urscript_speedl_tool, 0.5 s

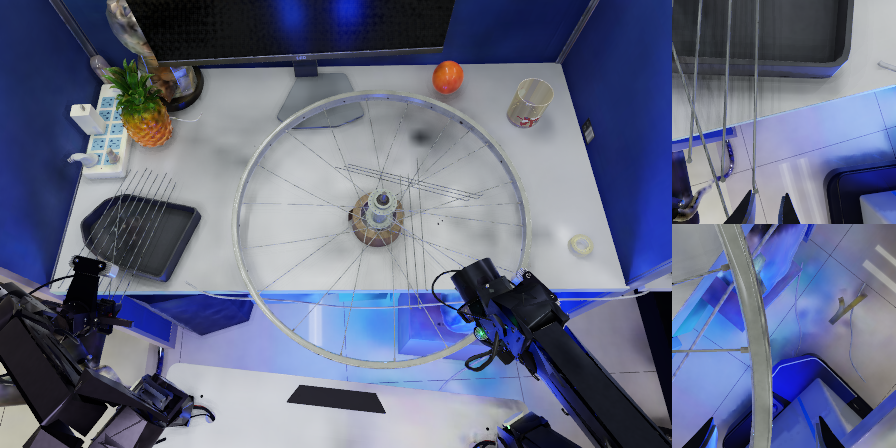R 254 784 154, 25 95 18, 63 -2 -78, 43. L -439 813 203, 13 88 46, 97 -2 -23, 11. Camera 886, -2 91 41, 100 2 0

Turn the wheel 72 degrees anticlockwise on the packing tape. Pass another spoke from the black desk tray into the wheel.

speedl(in_tool([0.000, 0.001, 0.001, 0.00, 0.00, 0.00]), a=5) # right
rq_move(128) # right
speedl(in_tool([-0.013, -0.019, 0.009, 0.01, 0.00, 0.00]), a=5) # left
rq_move(223) # left
